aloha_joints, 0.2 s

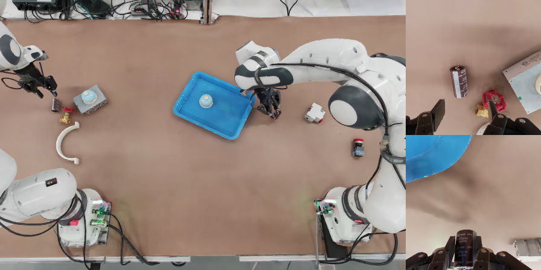R joints 33 41 1 -96 -7 93 -7, 399 -295 47, -51 -51 -69, 71 -70 -1, 29. L joints 21 20 1 -118 1 124 18, 472 728 98, -25 -9 -96, 9 -99 7, 57. Camera -70 35 1045, 35 0 -94, 0 -100 0
[0.367, 0.346, 0.011, -2.060, 0.012, 2.166, 0.306, 0.69, 0.575, 0.721, 0.016, -1.673, -0.129, 1.624, -0.114, 0.34]

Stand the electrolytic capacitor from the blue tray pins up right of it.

[0.325, 0.612, 0.032, -1.718, 0.094, 1.858, 0.221, 0.69, 0.578, 0.750, 0.012, -1.666, -0.134, 1.664, -0.101, 0.00]
